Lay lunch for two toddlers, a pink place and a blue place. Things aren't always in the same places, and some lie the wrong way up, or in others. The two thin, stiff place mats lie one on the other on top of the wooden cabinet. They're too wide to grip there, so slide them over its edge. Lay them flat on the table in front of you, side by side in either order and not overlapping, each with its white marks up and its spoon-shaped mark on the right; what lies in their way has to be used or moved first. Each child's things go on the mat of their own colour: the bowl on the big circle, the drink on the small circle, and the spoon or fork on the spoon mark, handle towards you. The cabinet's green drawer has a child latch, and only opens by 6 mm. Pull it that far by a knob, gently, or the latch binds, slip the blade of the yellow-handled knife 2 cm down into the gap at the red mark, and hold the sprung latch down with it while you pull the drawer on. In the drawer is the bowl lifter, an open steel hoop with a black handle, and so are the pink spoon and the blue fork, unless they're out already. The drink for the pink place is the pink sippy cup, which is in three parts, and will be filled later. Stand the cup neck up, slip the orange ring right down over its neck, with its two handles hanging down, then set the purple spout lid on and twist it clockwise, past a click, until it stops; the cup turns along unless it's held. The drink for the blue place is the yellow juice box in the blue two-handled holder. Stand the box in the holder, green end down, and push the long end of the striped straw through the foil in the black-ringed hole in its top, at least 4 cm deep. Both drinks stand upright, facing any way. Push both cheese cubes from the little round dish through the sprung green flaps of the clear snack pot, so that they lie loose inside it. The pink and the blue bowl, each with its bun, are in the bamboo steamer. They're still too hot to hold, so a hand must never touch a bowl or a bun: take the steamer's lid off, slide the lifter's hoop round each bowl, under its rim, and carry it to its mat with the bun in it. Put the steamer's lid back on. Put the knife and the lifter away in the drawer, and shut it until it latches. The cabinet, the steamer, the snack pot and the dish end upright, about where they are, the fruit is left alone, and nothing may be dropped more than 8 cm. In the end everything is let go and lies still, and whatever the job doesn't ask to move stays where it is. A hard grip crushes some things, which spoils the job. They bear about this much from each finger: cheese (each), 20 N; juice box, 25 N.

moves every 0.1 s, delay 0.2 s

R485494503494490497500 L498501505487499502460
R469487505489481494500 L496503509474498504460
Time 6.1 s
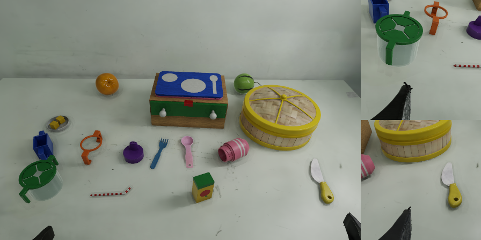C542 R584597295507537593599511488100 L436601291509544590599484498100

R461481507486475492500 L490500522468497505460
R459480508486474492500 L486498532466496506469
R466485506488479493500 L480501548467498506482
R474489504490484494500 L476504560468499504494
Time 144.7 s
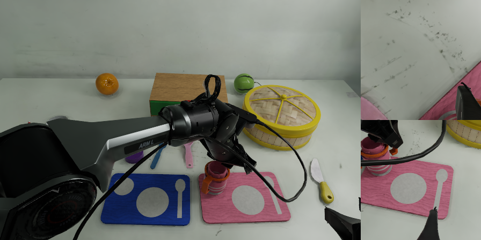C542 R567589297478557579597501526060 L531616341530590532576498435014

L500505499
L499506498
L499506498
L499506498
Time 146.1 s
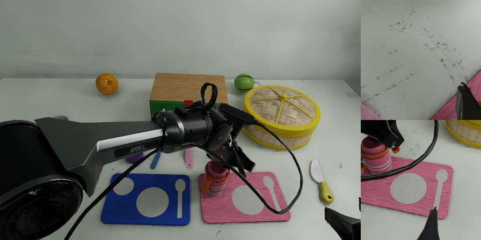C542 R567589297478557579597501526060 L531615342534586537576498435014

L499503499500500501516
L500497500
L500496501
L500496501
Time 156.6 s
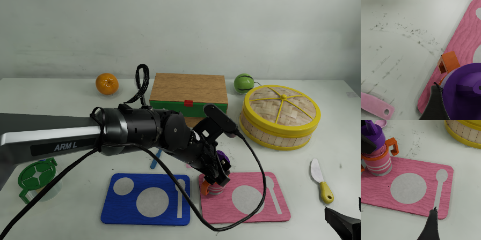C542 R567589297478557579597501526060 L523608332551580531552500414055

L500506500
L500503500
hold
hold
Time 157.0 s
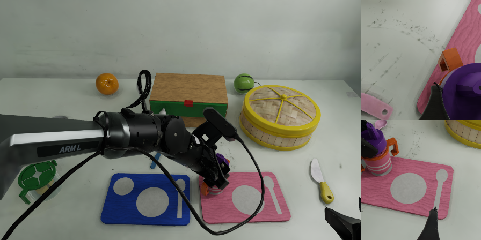C542 R567589297478557579597501526060 L523610332551580531552500414055

hold
L500500500500500500522
L500500500500500500522
L500500500500500500518
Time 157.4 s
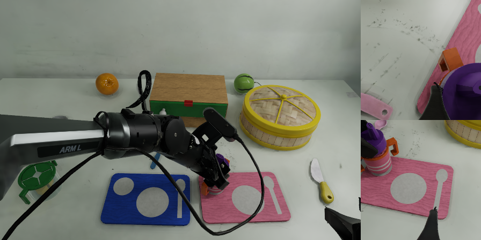C542 R567589297478557579597501526060 L523610332551580531551500414058

hold
hold
hold
hold
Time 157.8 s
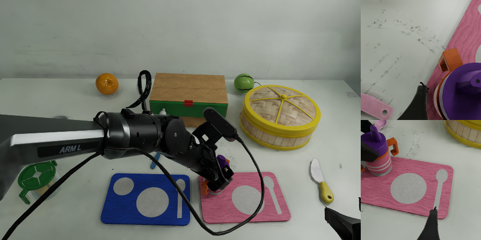C542 R567589297478557579597501526060 L523610332551580531552500414075

L490485494
L480471488
L477472483505494495500
L476480482511488490500
R495506503492501500516 L483500485516483484500
R487507510489502500516 L494503492513488487500
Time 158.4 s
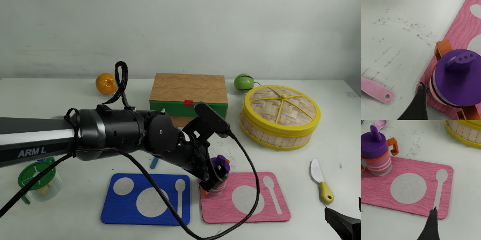C542 R567589297478557579597501526060 L516603327553577537556501417075

R480502516491503501508 L500498498508494491500
R465503529485507501500 L502501497511492486500
R451505542478511502500 L501510492515491481500
R442508548472512502500 L500517488519490476500
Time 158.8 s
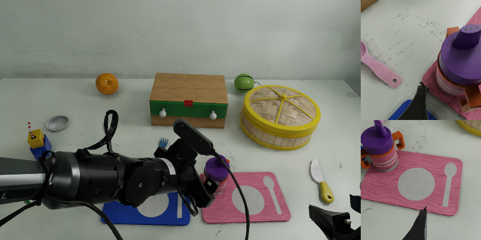C542 R561591302479566572597505524075 L513606325554565553567505426075

R439512547469512503500 L501515490516493478500
R439515544467511503500 L502508491514496481500
R443516538469510503500 L504500495509499487500
R450514534471509502500 L505497496504501493500
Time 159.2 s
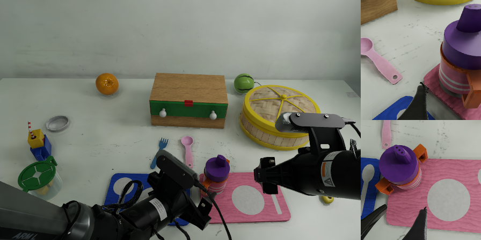C542 R540593319485586548599514507075 L512613322559541570576502435075

R463512524477506501500 L505497497501502497500
R473511517481505500500 L505499496
R487508506488502499500 L505499496
R496506500493501499500 L504499496
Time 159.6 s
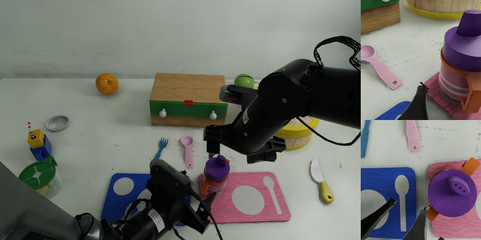C542 R525596330485595526598517494075 L512612322560535572577501436075

R501504497496500499500 L504499496
R502504498 L503500498
R502504498
R501504498
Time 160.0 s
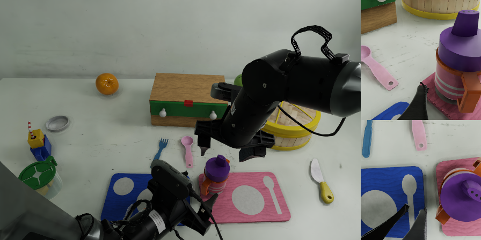C542 R523596331485596522598517492075 L513612321561535571575500434075

R501503498
R501502499
hold
hold
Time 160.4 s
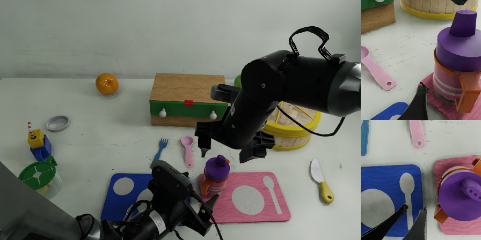C542 R524597330486597520598515492075 L513612321562535571575500434075

hold
R499510501496500497500 L508510508
R498520501492500494500 L516521516
R498527502489500492500 L522525523501500499500
R499529501488500492500 L523522526
R499526501489501493500 L520515527
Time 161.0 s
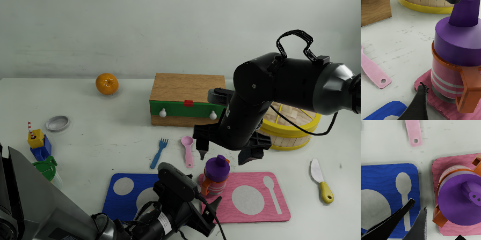C542 R523603331491599513599510492075 L517619324562536569574500433075

R499523501490501493500 L518509526
R500513500493501495500 L510504518
R500505499497501498500 L504502511
L499501506
